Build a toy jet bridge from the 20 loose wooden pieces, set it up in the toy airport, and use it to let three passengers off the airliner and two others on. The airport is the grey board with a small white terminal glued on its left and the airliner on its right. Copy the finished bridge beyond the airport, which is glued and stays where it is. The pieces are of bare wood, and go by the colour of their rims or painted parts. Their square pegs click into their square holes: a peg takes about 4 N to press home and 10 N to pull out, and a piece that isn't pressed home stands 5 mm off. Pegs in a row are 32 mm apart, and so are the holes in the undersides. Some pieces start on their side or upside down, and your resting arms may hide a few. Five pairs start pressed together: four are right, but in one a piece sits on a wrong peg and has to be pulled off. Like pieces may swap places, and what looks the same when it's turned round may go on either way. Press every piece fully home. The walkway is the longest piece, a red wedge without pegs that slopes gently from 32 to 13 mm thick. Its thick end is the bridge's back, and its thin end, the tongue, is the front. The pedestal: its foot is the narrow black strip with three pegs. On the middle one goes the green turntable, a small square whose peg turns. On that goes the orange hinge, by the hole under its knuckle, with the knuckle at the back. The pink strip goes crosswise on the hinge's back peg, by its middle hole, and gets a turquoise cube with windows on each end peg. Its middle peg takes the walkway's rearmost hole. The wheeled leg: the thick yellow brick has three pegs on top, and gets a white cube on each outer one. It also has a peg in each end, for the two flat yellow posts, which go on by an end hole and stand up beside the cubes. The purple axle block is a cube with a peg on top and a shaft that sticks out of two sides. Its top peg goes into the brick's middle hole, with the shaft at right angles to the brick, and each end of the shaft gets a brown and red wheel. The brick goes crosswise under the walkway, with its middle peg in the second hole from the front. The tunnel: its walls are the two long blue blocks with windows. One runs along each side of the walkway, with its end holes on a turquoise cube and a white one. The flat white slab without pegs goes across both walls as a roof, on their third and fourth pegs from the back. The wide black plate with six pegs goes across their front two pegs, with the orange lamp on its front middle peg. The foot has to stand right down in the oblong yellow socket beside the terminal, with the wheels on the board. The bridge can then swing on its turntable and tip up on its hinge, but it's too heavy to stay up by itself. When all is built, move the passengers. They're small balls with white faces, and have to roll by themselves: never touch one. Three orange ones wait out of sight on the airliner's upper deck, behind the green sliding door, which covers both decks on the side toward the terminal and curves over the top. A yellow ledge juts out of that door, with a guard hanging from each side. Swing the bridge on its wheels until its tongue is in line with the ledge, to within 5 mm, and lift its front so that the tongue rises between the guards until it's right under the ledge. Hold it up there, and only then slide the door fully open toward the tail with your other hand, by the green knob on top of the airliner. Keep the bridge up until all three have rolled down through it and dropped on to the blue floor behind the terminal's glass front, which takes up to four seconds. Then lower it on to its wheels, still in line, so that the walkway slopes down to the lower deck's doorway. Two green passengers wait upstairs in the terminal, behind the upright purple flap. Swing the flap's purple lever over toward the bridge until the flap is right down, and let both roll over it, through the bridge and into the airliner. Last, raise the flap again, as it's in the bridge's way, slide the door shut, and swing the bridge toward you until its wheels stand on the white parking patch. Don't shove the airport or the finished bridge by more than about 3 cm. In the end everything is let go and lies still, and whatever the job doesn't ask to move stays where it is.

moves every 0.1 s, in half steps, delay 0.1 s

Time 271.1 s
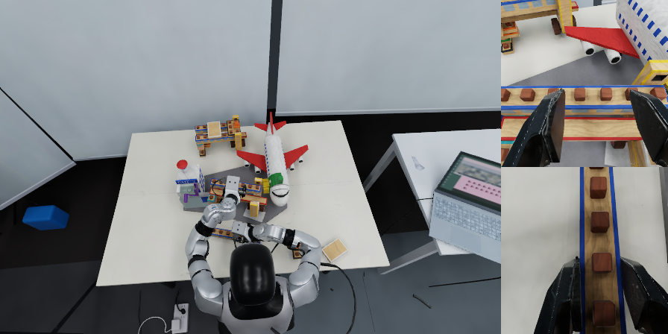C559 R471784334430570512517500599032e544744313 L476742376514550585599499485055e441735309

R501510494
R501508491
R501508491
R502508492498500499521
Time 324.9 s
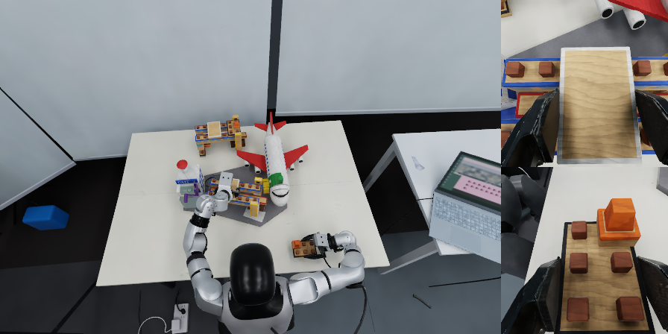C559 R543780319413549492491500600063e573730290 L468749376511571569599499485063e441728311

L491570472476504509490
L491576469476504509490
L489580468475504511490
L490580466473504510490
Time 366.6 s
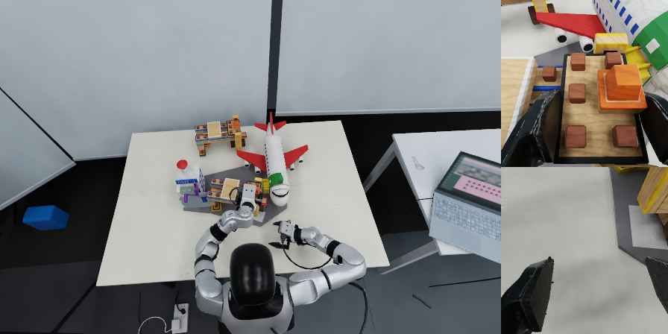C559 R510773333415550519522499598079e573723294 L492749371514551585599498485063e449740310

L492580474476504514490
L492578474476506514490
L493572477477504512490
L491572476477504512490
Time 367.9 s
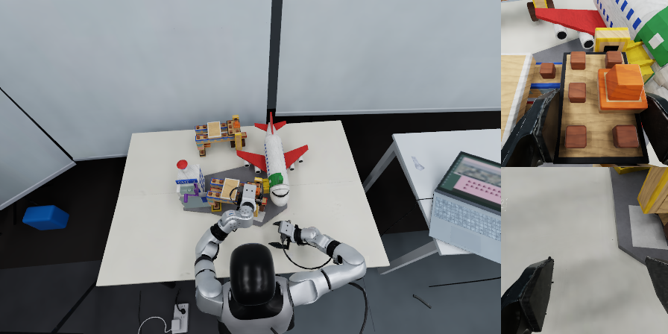C559 R510773333415550519522499598079e573723294 L492750371513552584599499485063e450740310

L492592470477506512490
L492598467474506512490
L492602467474508512490
L493602465473508514490
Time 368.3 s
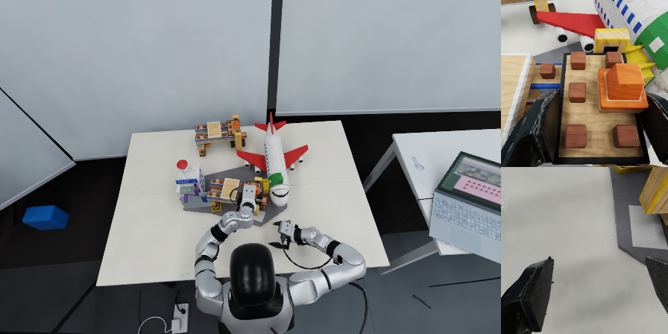C559 R510773333415550519522499598079e573723294 L492750372513550586599498486063e449741309

L491602464470508515490
L492600463469508517490
L490600462469508517490
L492600463468508516490
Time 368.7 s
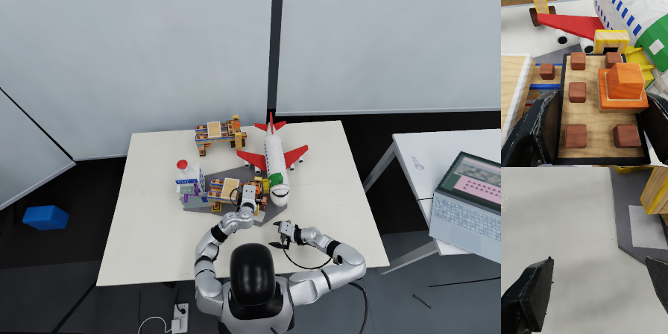C559 R510773333415550519522499598079e573722293 L492750372513548587599497486063e449741309

L492600463468508516490
L492600463468508516490
L492600463468508516490
R503474518502514501461 L494570478478502510490
R507446535502530504461 L499540495487496506490
R507426546504540505473 L498514511496492502490
R505422547503542506492 L498488522504486498490
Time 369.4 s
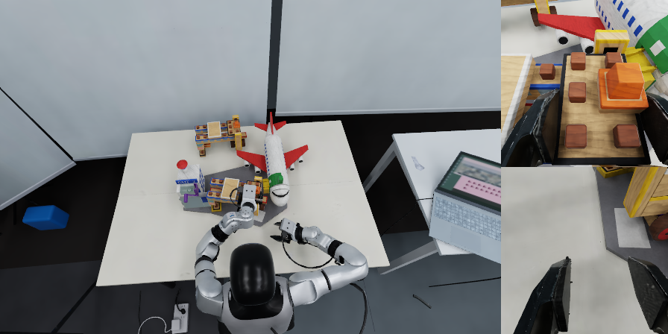C559 R512768337418549529532498595045e574719292 L492750373512548587599497488063e450741309

R505426547503542506500 L501492526503484499490
R507428546500544507500 L499500530500482500490
R509432547500544507500 L498500531500480500490
R511436548501544505500 L498500531500480500490
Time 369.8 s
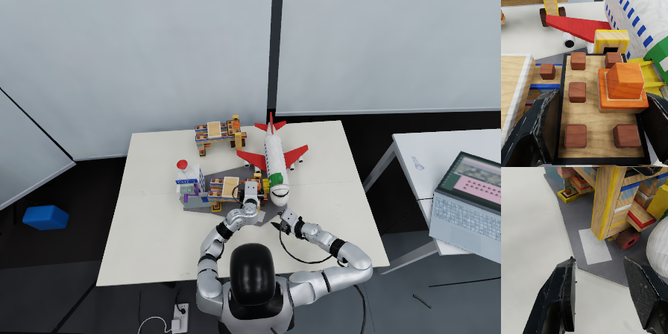C559 R513755345427546551556497583041e574712290 L492750377504549587600498497063e455740311

R511440548502542504500 L498500531500480500490
R512442547502542504500 L495500532500480500490
R515446549502544504500 L497500521500486500490
R514448548501544505500 L499500509
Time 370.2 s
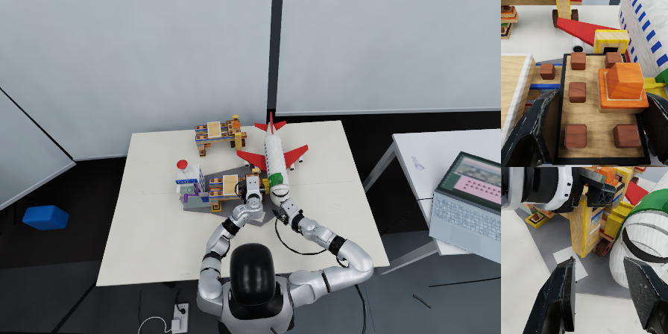C559 R515745354442543569575496566041e574709291 L492750382494549587600498508063e460737312

R514452548501544505500
R515452549501544505500
R519456551504546505500
R522458550504544505500
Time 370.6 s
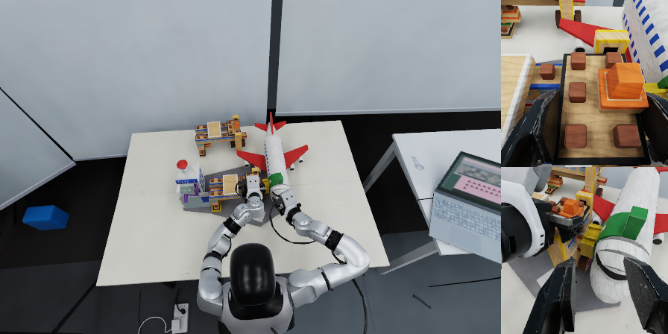C559 R517736362460540582589498545041e572711296 L492750383492549587599498510063e461736313

R518472536503530502500
R517472534503528502500
R514470531503526502500e478546538
R511468532505526503500
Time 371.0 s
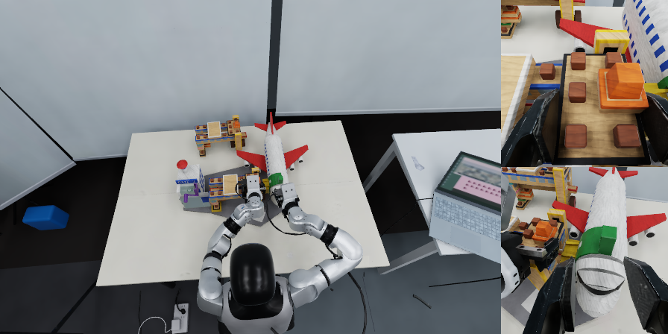C559 R518733367476540588596498527041e569715302 L492750383492549587599498510063e461736313

R519464527506522501500
R516478524506518501500
R507488520505512503500
R507494520504510500500
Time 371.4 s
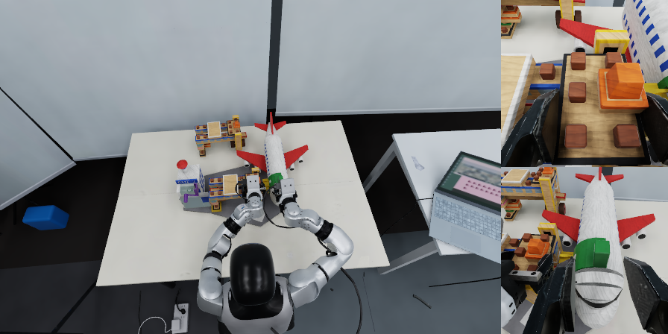C559 R519730371484539591599500517041e565721307 L492750383492549587599498510063e461736313

R506496522504510500500
R506498522504510500500
R503496518504508500500
R502492513504504500500e488516509
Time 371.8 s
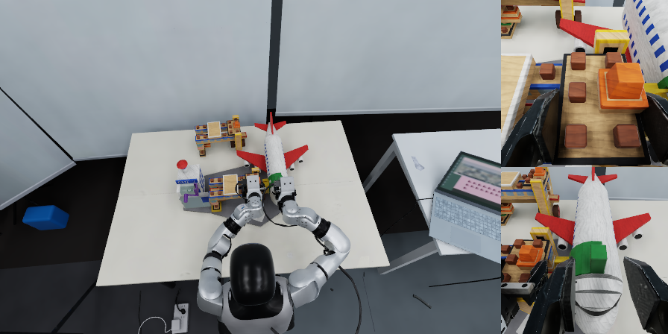C559 R520731374489539592599500512041e563723309 L492750383492549587599498510063e461736313

R500490507e491514507
R503488506
R506484506505502499500
R502488504
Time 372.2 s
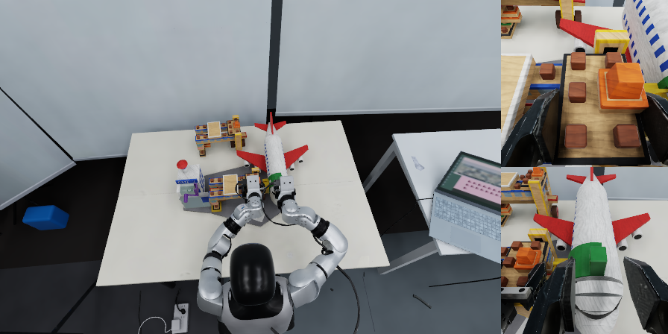C559 R520732375490538592599500511041e562724310 L492750383492549587599498510063e461736313

R501490503
R501494503
R499496502
hold
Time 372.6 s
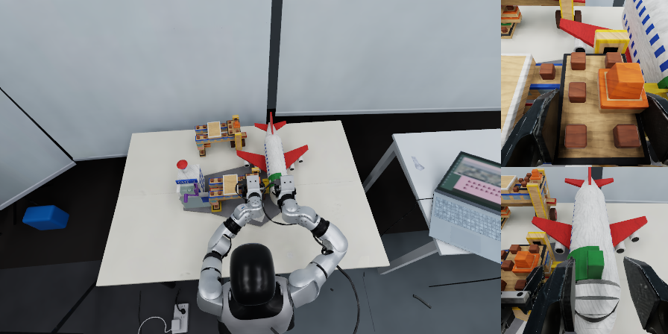C559 R521731375490537592599499511041e562724310 L492750383492549587599498510063e461737313

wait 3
L497488501503500495490
L493478500503500490490
L489472498504500486490
L486466501505500484490
L487468499505500484490
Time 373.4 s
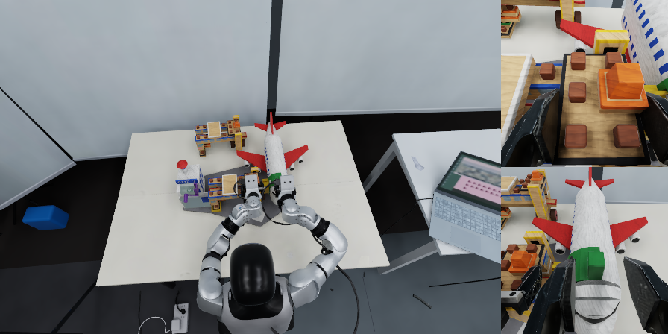C559 R520730375490537592599499511041e562724310 L491749383494549587599494510063e460737313

L488468500506500482490
L488466500506500482490
L486466501504500481490
L490474501504500486490
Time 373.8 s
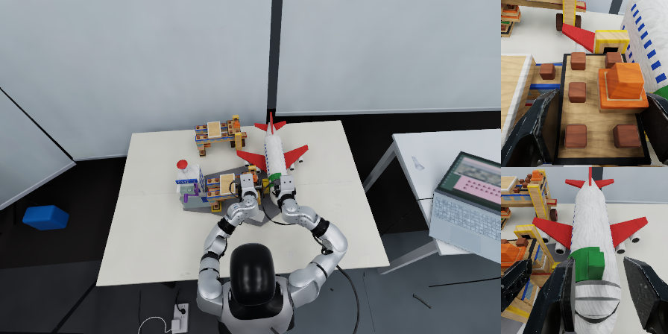C559 R520730375490537592599499511041e562724310 L488746382498548588599487510063e457737312

L495480501503500490490
L499486502
L499488502
L499488502
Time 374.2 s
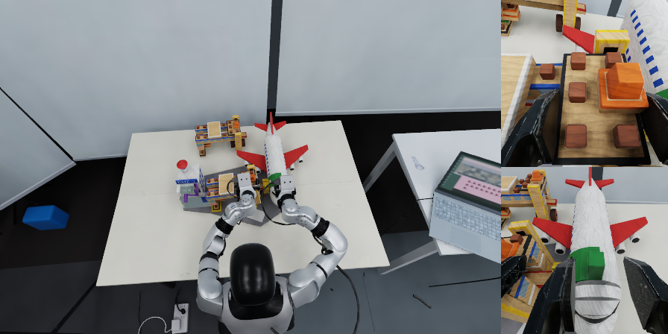C559 R520730375490537592599499511041e562724310 L487744382499548588598484510063e456737312

L499488502
L502490501
L502492501
L502492501
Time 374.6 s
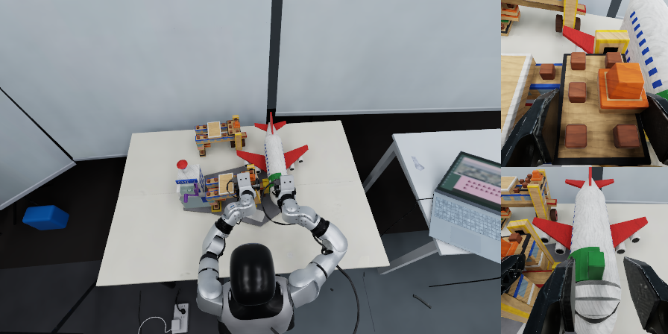C559 R520730375490537592599499511041e562724310 L487744382500548588598482510063e456737312

L502494501
L502496501
L502496501
L500496500
L497496501
L497494501501500498490
L497494501
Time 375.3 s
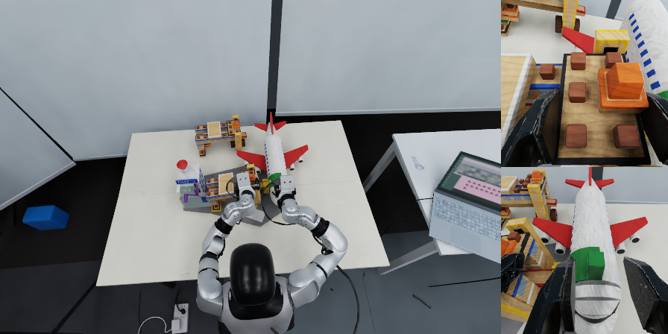C559 R520730375490537592599499511041e562724310 L487743382500548588598481510063e456737312

L497496501
hold
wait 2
R501514510
R502524520
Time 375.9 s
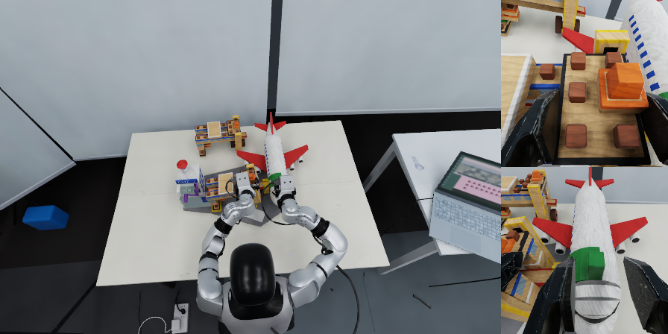C559 R520730375490537592599499511041e562724310 L487743382500548588598480510063e455737312

R505530524
R505530519498502499500 L497498501500500500490
R502526515e489524503
R500522512e488526505 L497496501
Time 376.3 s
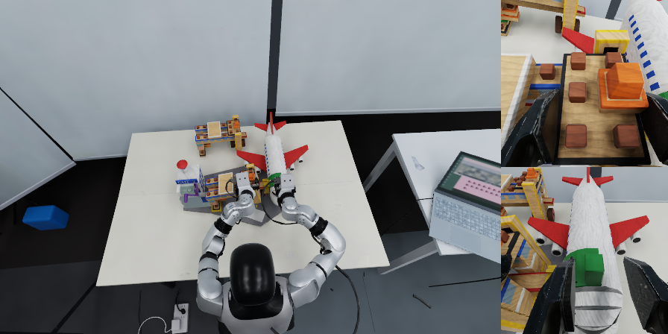C559 R521734379491537592600500510041e561727311 L487743382501548588598480510063e455737312

R501518510
R506508510
R504512509
R501514510
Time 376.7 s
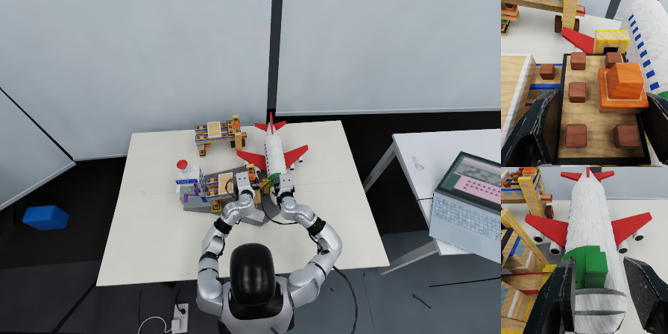C559 R521737381491537592600500510041e559730311 L487743382501548588598480510063e455737312

R500514507
R499512502
R500508500
R498506499
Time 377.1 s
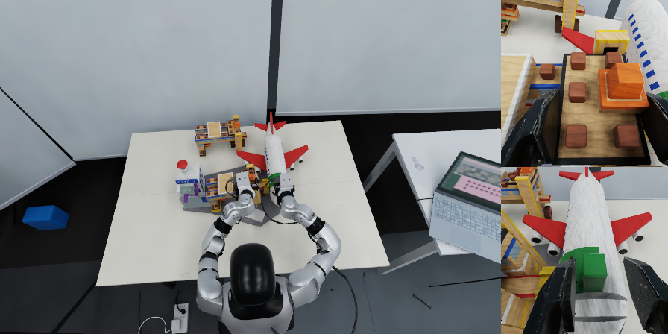C559 R521739382492537592600500509041e559730311 L487743382501548588598480510063e455737312

R498504499
R498504499500500500466
R498504499500500500466
R498502499500500500479
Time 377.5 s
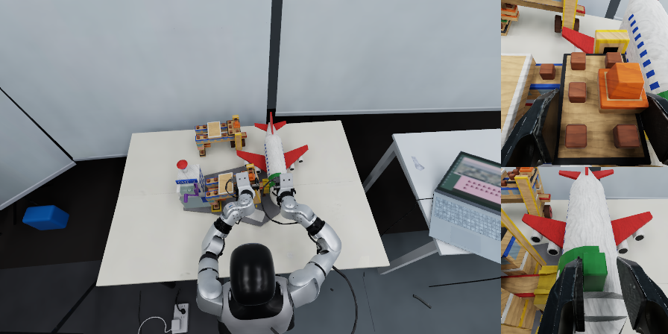C559 R521739382491537592600500510024e559730311 L487743382501548588598480510063e455737312

R505502499499502497489
R505502499499502497489
R505502499499502497489
R505502499
R504502500
R504502500
R504502500
R504502500
R505502499
R505502499
R504502500
R504502500
R504502500
R499500513500500500490
R495498525
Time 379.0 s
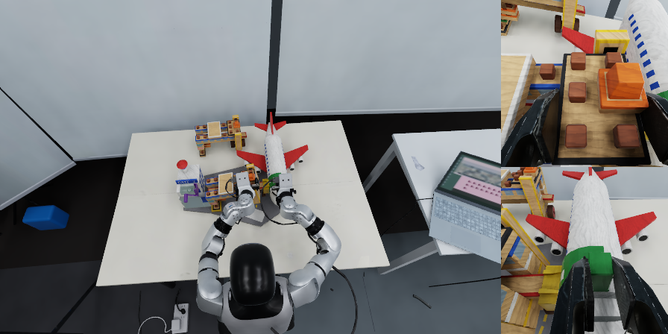C559 R520739382490537592599500510018e558730312 L487743382501548588598480510063e455737312

R493498535
R495498539
R496500537
R498500531
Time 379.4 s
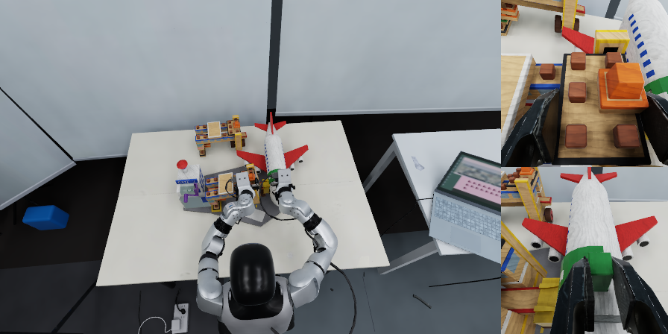C559 R520739388491537592600500510018e555730314 L487743382501548588598480510063e455737312

R499500525
R500500516
R498500515
R498498515
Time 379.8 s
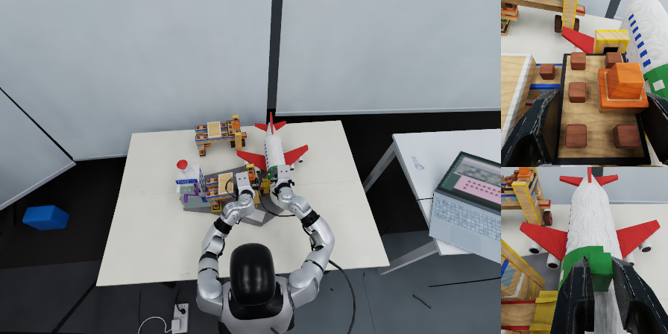C559 R519739391491537592600500510018e553729316 L487743382501548588598480510063e455737312

R498498520
R498500520
R498500515
R499500509
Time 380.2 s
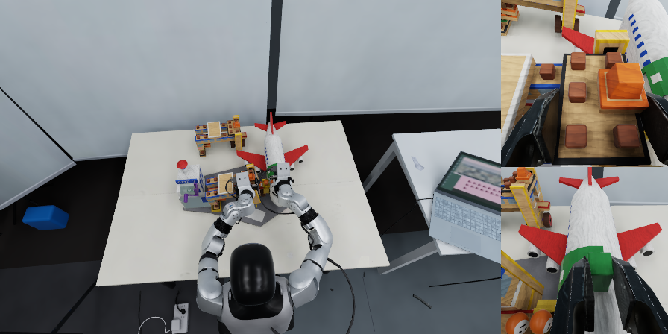C559 R519739394491537592600500510018e551728317 L487743382501548588598480510063e455737312

hold
hold
hold
hold
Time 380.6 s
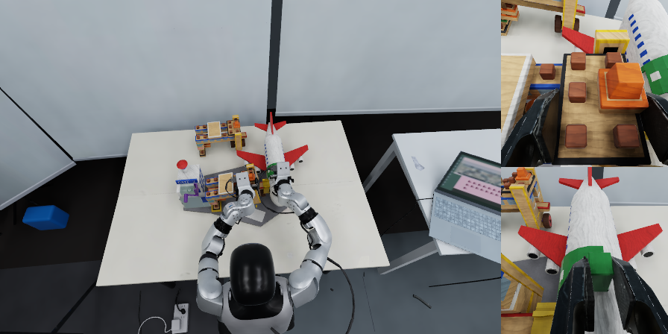C559 R519739395491537592600500510018e551728317 L487743382501548588598480510063e455737312

hold
hold
hold
hold
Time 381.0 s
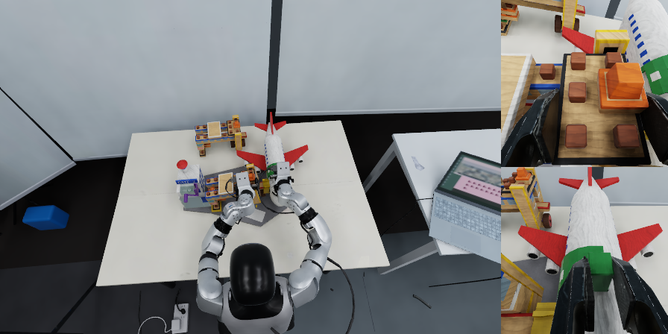C559 R519739395491537592600500510018e551728317 L487743382501548588598480510063e455737312

hold
hold
hold
hold
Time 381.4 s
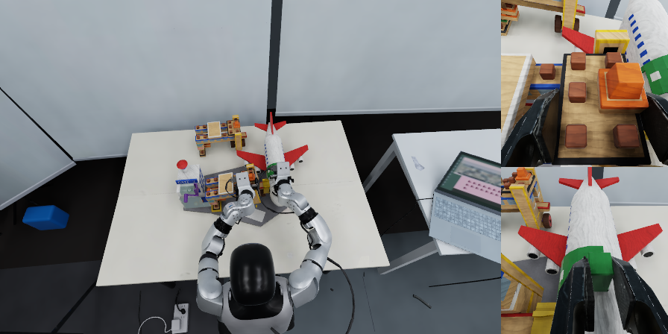C559 R519739395491537592600500510018e551728317 L487743382501548588598480510063e455737312

hold
hold
hold
hold
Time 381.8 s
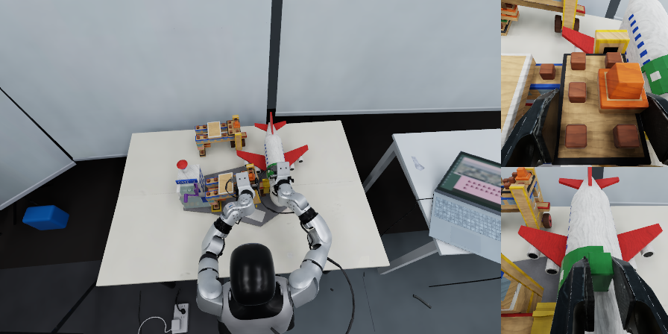C559 R519739395491537592600500510018e551728317 L487743382501548588598480510063e455737312

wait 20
R497498501 L505508499499500502490
L512514500498500508490
L514520499498500511490
L517524499496502514490
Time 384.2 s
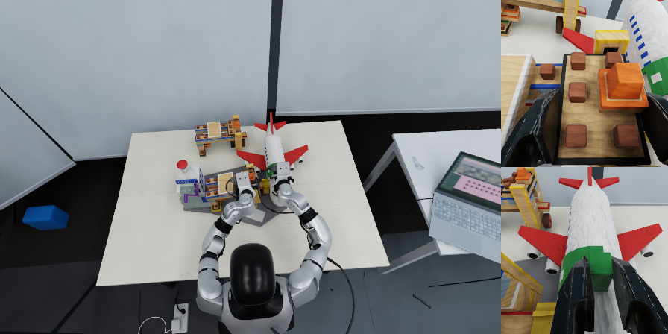C559 R519739395491537592600500510018e551728317 L487743383499548588598482511063e456736313

L521530496495504513490
L522538494492504514490
L522542494492504514490
L522548494492504514490
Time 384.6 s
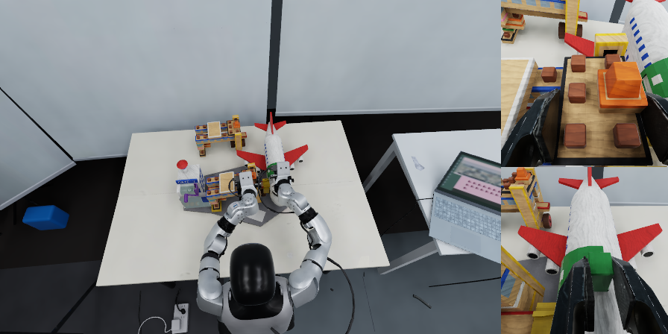C559 R519739395491537592600500510018e551728317 L488742384495546589598487512063e458735313

L517546491491506511490
L515548490488504512490
L515550490487504511490
L513550489487504511490
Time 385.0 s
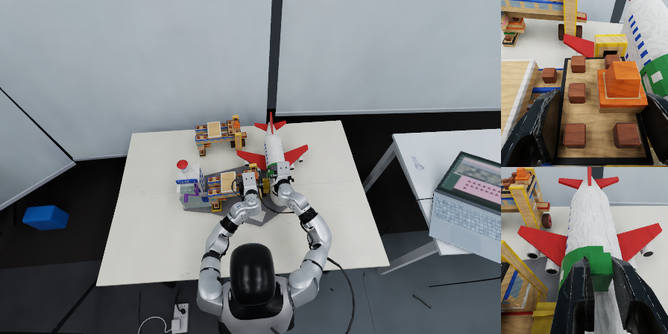C559 R519739395491537592600500510018e551728317 L490744384494544589599491512063e459735313

L512550488488506509490
L510550487486506508490
L510550487486506508490
L511552486485504510490
